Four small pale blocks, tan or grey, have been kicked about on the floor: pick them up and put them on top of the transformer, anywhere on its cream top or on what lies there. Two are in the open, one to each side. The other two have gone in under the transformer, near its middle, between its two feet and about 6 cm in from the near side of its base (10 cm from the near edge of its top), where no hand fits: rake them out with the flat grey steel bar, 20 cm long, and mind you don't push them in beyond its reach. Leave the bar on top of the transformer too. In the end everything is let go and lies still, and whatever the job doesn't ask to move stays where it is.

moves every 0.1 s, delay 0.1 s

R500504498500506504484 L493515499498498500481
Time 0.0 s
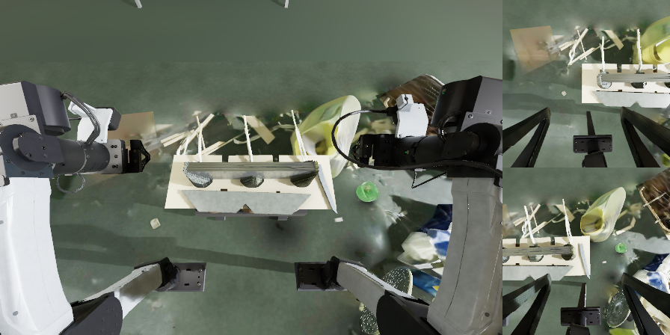C566 R573612306500587549600501497098 L425614305502589545600496502098

R501508496499512507484 L487529498496497499481
R502513493499522513491 L478549499494495498491
R503512491500529516500 L473559499493495498500
R504515491499534519500 L473566498492495498500
R503518493499536521500 L473568498492496497500
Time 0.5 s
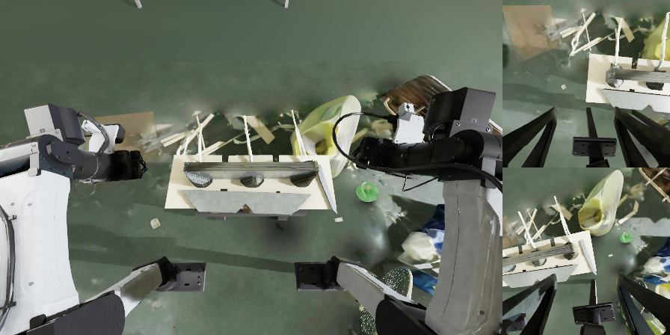C566 R573619303500590544595514473083 L416636304501594535599495511080

R503521495498537522500 L473571498491495496500
R503522495497537523500 L472573497491495496500
R503521495497538523500 L473573497492496496500
R502521495497538522500 L473572496492496497500
R501521495498538522500 L473573494492495497500
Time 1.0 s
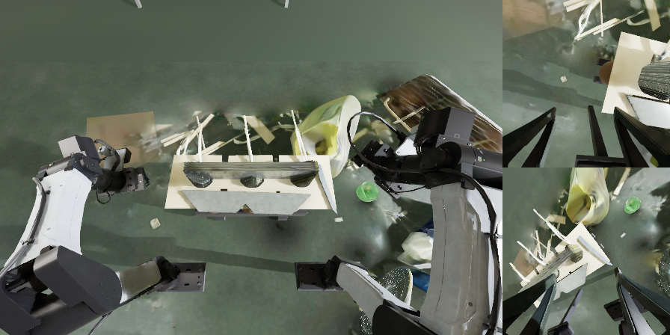C566 R575630301496592538567531433083 L403668304502597523597493522080

R502520496498538522500 L473573494492495497500
R502521495497538522500 L473574492492494497500
R501521496497537522500 L473574491492494498500
R501521496497537522500 L474575490492494498500
R501521496497537521500 L474575490492494499500
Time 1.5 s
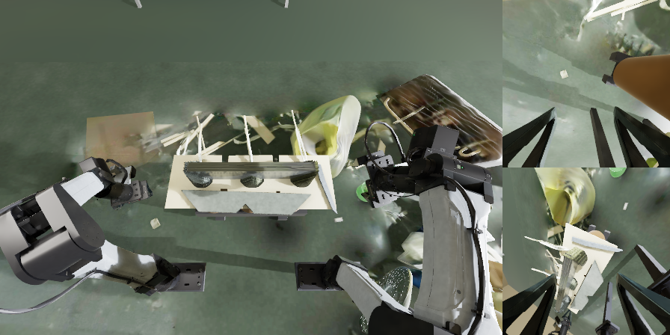C566 R576641299489593535520537409083 L392700302504599514594492532080

R501521496497537521500 L474575490493494499500
R501521496496537521500 L471573492494494500500
R501521496496538522500 L467571496496494502500
R502521497496538522500 L465570499497494503500
R501521497496537521500 L467569498497494503500
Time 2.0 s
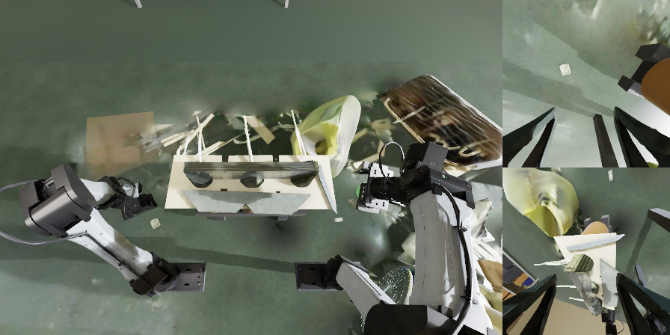C566 R577652298482592535468528409083 L383734297506600505591493542080

R501520497496535520500 L468568497497494503500
R500520497496532519500 L470563497498494503500
R501519497496530518500 L472559497499494504500
R501519498496527516500 L475552498500495504500
R501519498496525515500 L478547499500496504500
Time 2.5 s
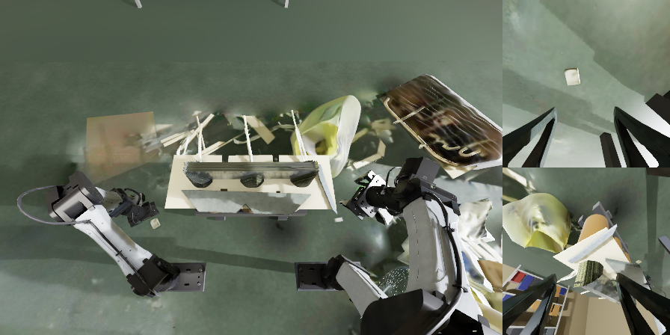C566 R578661296477590538431513429083 L375761294504600501587496549080

R500522498496521513500 L482540499500496503500
R500524498496517512500 L483535500500496503500
R499522499496513509500 L486528501500497503500
R499519500497510506500 L487523502501497503500
R499511500499506504500 L489514502501498503500
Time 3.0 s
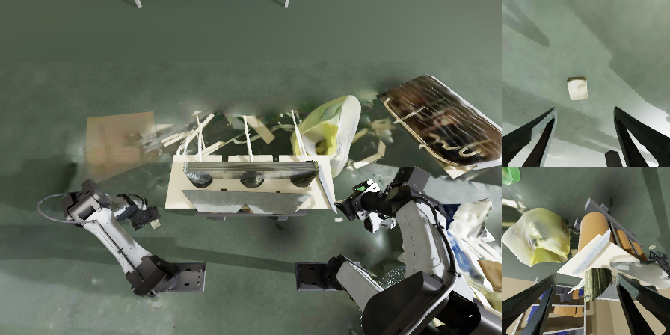C566 R578670296475589538417501444083 L371775293503600499586498551080

R499505500499504502500 L491507502501498502500
R499502501 L491503502501498502500
L491502503501498502500
L492503502
L493503502
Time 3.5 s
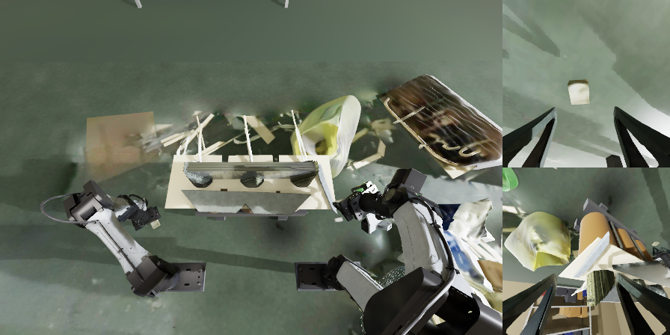C566 R578672296475589538415499447083 L370776293502600500586498551080

L494503502
L495503501
L495503501
L495503501
L494503501
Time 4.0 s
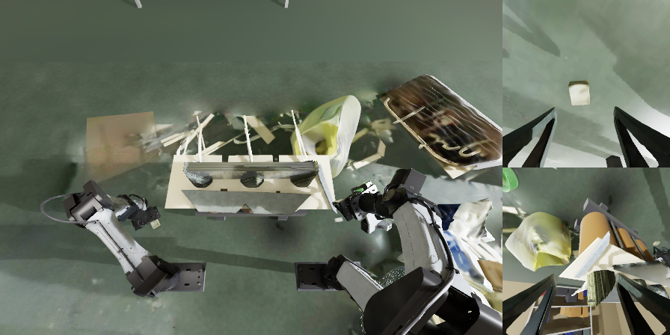C566 R578672296475589539415499447083 L370776293502600500586499552080

L495503500
L497502500
L498501500
L498501500
L498501500
L498501500
L498501500
L498501500
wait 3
R500502500 L499503500
R500504501 L499505498
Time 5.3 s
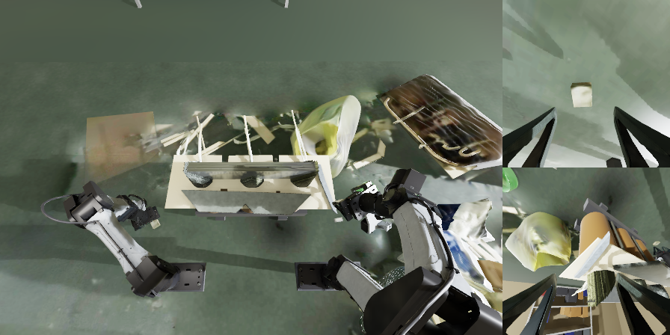C566 R578672296475589539415499447083 L369777293501600500585499553080

R500505501 L500506496
R500505500 L500507496500499500500
R499506500 L499507497
R499505500 L499506498
R499505501 L499506498
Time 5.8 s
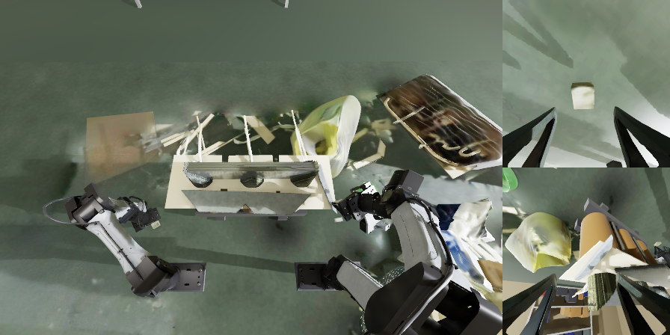C566 R578674296475589539415499447083 L369780291501600500584499554080

R500506501500499501500 L499507498
R500505501 L499507498500500500500
R499506500 L500507498
R499505501 L499507499
R499505500 L499507499
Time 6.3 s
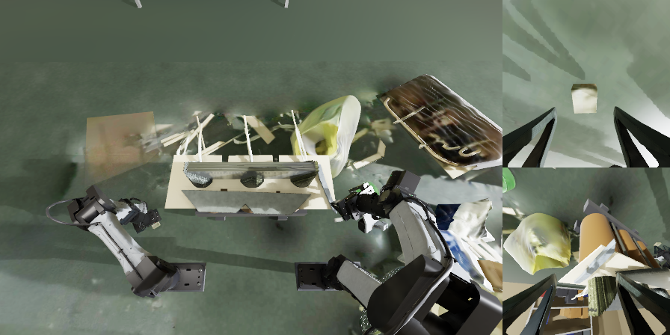C566 R578677297474589539415499447083 L369783291501600500584499554080

R499505500 L500507499
R499505500 L500508499
R499505500 L500507500
R499505500 L500507500
R500505500 L500507500
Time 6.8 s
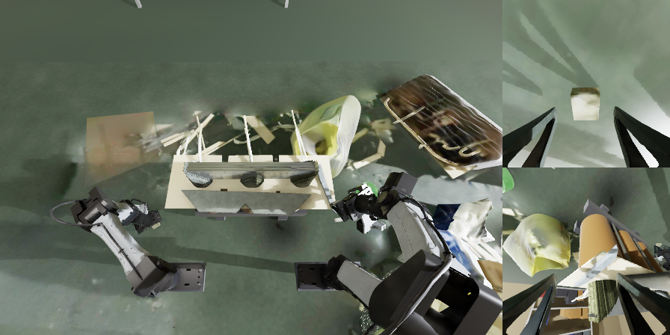C566 R578679297474589539415499447083 L369786290501600500584499555080

R500504500 L500507500
R499505500 L501507499
R499505501 L501508499
R499505500 L501507499
R499505500 L503505498499500499500
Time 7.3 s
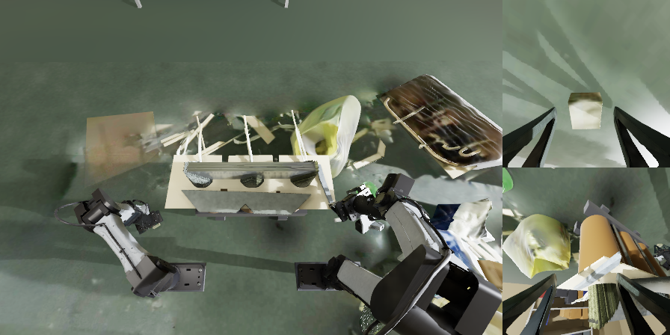C566 R578682297474589539415499447083 L369790290501600500584499555080

R499505500 L505504496
R499505500 L505503496
R500500500 L500500500500500500500
R500500500
L500499500
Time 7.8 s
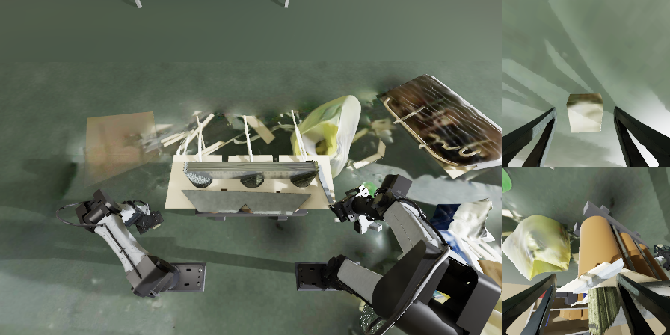C566 R578683297474589538415498447083 L369790290501600500584499555080

L501498500
L501497500
L501497500
R499502499499500500500 L501497500
R498505498498500501500 L501497500
R499505498 L501497500
R499506497497500501500 L501498500
R499507497497500502500 L501498500
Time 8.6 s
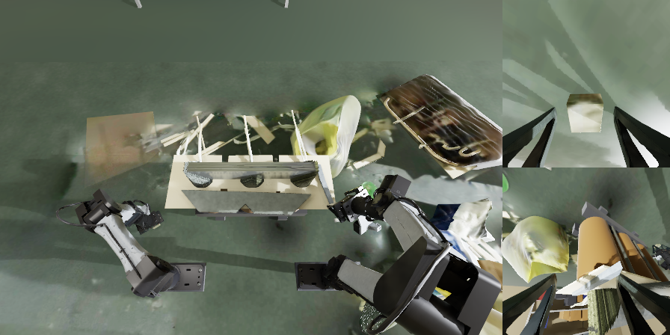C566 R577685296473589537415496447083 L369790290501600500584499555080

R499505498497500501500 L501498500
R500500500500500500500 L501497500
R500500500 L501497500
L501498500
L501498500
R500501500500500500485 L501498500500500500485
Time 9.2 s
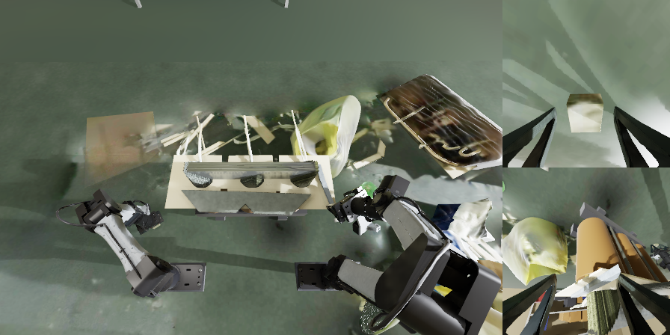C566 R577685296472589536416495447083 L369790290501600500584499555080

R501501500500500500485 L501498500500500500485
R503501502500500499476 L501498500500500500477
R506501504501500498483 L500498501500500500484
R509501506501501496477 L500498501500501500477
R512501508502501495484 L500497501500501500484
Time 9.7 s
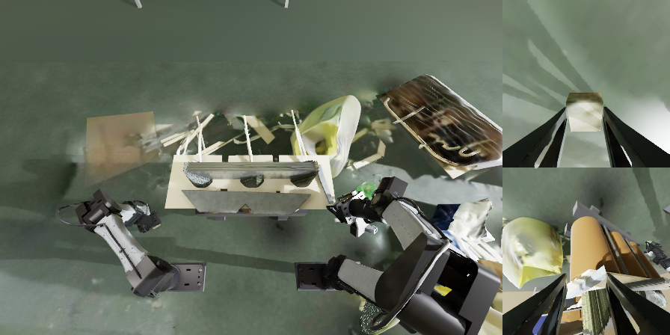C566 R573685294465588534417488446048 L369790290501600500583499555042

R515500510502501493479 L500498501500501500478
R517501511503501492484 L500498501500501500484
R518501512503501492475 L500497501500501500466
R519499510503499490481 L500497501500501500466
R515501506501498492477 L500498501500501500466
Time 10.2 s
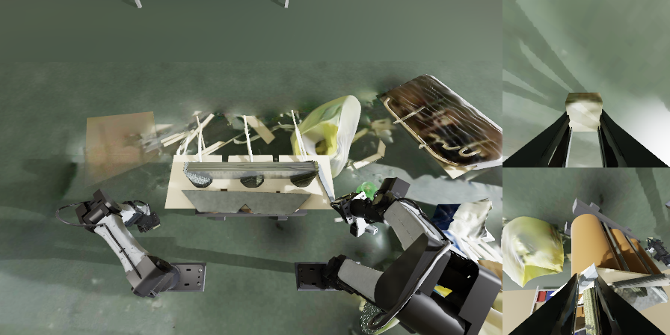C566 R575684295465586537416488448021 L369790290501600500583499555035

R500500500500500500500 L500500500500500500490
R500500500500500500505
R499500499500500501505
R499500499500500500505
hold
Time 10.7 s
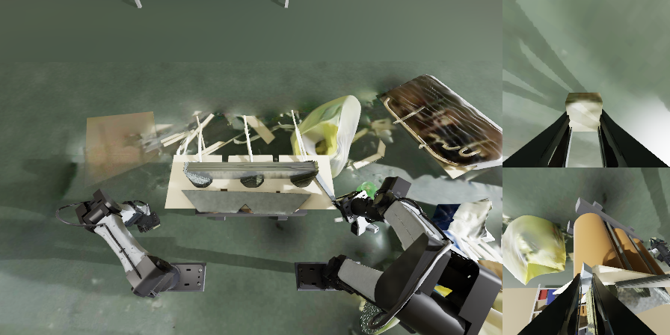C566 R576684296467587538415490448017 L369790290501600500583499555035

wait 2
R502501500
R505502501
R506503502
R507504503
R507504502499500499483
R507503501499500498483
R506503500498499498487
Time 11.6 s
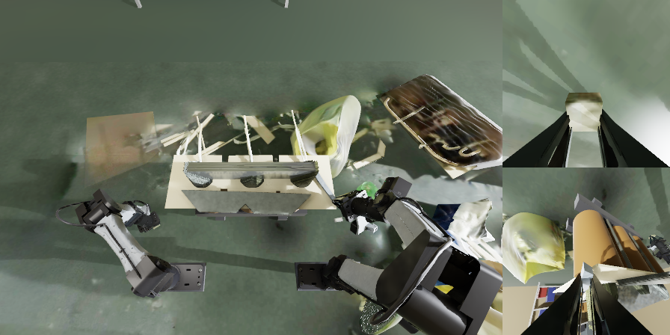C566 R575684297464585539415489448014 L369790290501600500583499555035

R506503499498499498488
R506503499498499498488
R506503499498499497490
R506503499498499497490
R506503499498499497490
R506503499498499497490
R506503499498499497490
R506503499498499497490
R506503499498499497490
R506503499498499497490
R506503499498499497490
R506503499498499497490
R511487497500499496490 L495492504501500501490
R517470495501499495490 L490484508502500502490
R527456488503496492490 L490465509
R535446487506492489490 L487447513503501503490
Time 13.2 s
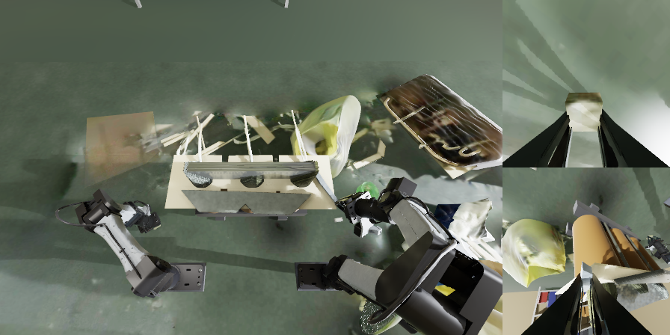C566 R578680291464587533415484450013 L372789288503600498583498555035

R541454483509484484490 L486433518503502504490
R543466478510476480490 L489430521503503504490
R526477474509467479490 L499432518502504503490
R512481474508460480490 L510436515501505501490
R495481481509456481490 L517438514500506500490
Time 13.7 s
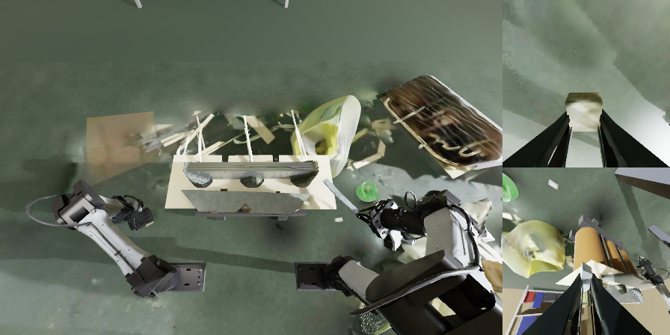C566 R587670279468591527430496429013 L371764290501600499584499554035

R487481487511455482490 L517438515500506500490
R476484493511455484490 L516437516501506501490
R465490495509455486490 L516437516502506501490
R457497496507456488490 L517437515502506501490
R455501496507458489490 L518438514502505501490
